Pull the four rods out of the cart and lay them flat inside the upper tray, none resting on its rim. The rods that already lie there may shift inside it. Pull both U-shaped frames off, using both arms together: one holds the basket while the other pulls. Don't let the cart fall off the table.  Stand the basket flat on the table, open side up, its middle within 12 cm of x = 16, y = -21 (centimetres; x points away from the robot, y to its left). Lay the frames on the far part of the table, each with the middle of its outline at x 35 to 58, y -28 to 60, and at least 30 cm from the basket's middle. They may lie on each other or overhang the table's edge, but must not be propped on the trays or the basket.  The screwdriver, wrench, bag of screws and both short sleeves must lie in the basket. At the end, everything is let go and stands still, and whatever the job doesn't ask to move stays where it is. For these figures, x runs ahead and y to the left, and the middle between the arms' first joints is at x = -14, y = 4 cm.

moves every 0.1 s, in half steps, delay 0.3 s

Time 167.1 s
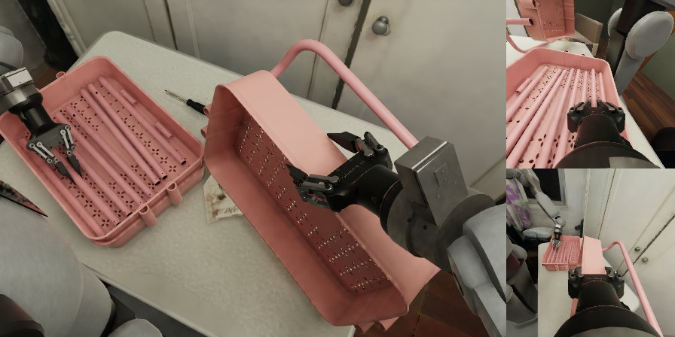C563 R518621318455559567577487563071e546527193 L407698340544566439432480429016e330573360

R442492484502458496490
R459494489503468498490
R477502493500480497460
R489502496499490498462
R500500500500500500472 L500500500
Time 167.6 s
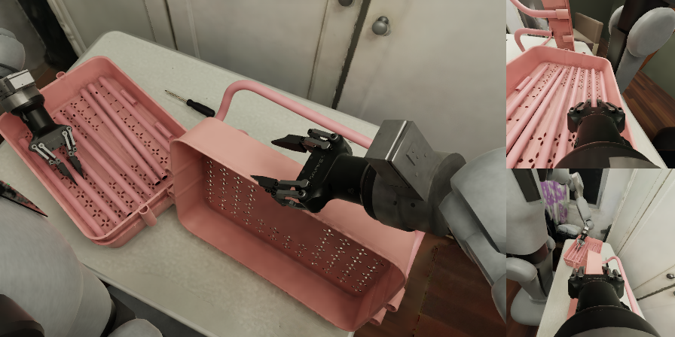C563 R502620313434560546545482588038e551528201 L407699341544566439433480429016e331574361

R500500500500500500489
hold
hold
hold
hold
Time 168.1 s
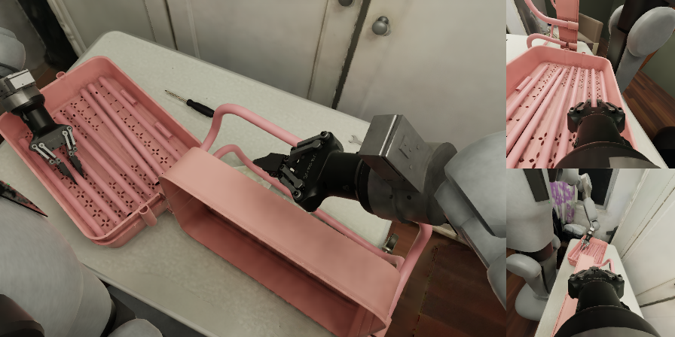C563 R501620313433561543541483589000e552527204 L407699341544566439432480429016e331574361

R500504497498502501540 L500500500500500500518
R498506494497504502540 L500500500500500500518
R497514487494506505540 L498482501500500500515
R498518484492508506540 L497466502
R499522483491512505540 L503434508
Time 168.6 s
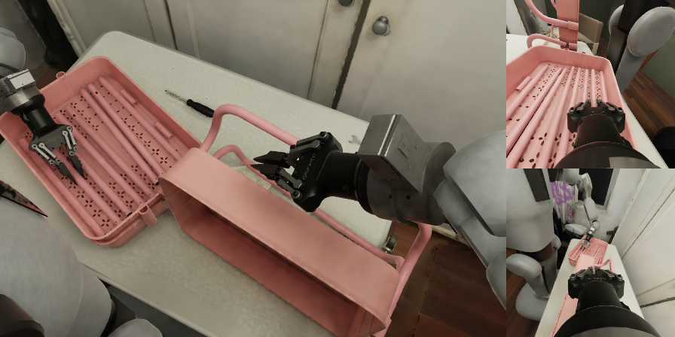C563 R500620312433561543542483589017e552527204 L407699341544566439432480429024e330573360

R496520482491512505540 L507412509
R495520481491510507535 L532416521
R498522481491510507522 L549432527500498497500
R499530486492510506510 L573452542502498496500
R499536488494508505500 L588470551502498496500
